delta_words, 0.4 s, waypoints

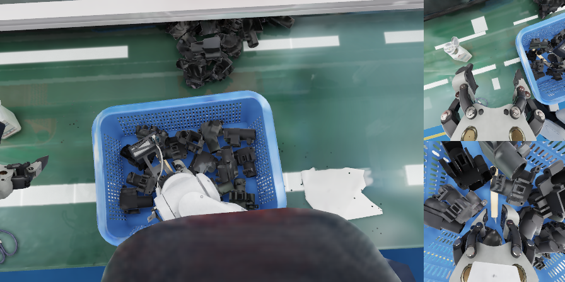R -93 970 158, -22 91 36, 85 -1 53, 28. L -364 788 168, 15 75 65, 97 0 -23, 82. Camera 1004, 0 97 24, 100 0 0

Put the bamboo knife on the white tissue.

R down 7 tipaway 0 close 28 L open 2
